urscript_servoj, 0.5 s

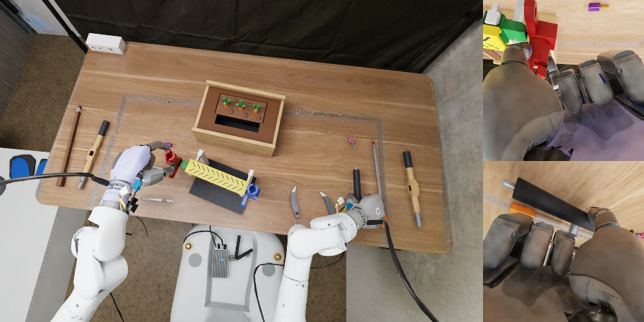R joints -56 10 0 -106 -105 -67 39, 475 -420 54, 24 -5 -97, 7 100 -3, 18, tips -60 -147 228, -58 -175 230, -30 -142 132, -10 -145 128, 10 -152 121. L joints 67 32 10 -140 50 46 -31, 513 171 196, 25 -43 -87, 87 49 1, 25, tips -55 156 214, -55 192 217, -24 158 120, -4 160 116, 15 166 107. Camera 337 -46 882, 26 2 -96, 8 -100 0
servoj([-0.9804, 0.1719, 0.0067, -1.8484, -1.8374, -1.1619, 0.6833]) # right
rq_move(206) # right
set_thumb([-0.060, -0.147, 0.228]) # right
set_index([-0.058, -0.175, 0.230]) # right
set_middle([-0.030, -0.142, 0.132]) # right
set_ring([-0.010, -0.145, 0.128]) # right
set_little([0.010, -0.152, 0.121]) # right
servoj([1.1654, 0.5647, 0.1823, -2.4518, 0.8778, 0.8111, -0.5479]) # left
rq_move(189) # left
set_thumb([-0.055, 0.156, 0.214]) # left
set_index([-0.055, 0.192, 0.217]) # left
set_middle([-0.024, 0.158, 0.120]) # left
set_ring([-0.004, 0.160, 0.116]) # left
set_little([0.015, 0.166, 0.107]) # left

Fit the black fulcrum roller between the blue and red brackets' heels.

servoj([-0.9422, 0.2127, -0.0338, -1.9232, -2.1012, -1.1146, 0.9304]) # right
rq_move(255) # right
set_ring([-0.009, -0.145, 0.128]) # right
rq_move(255) # left
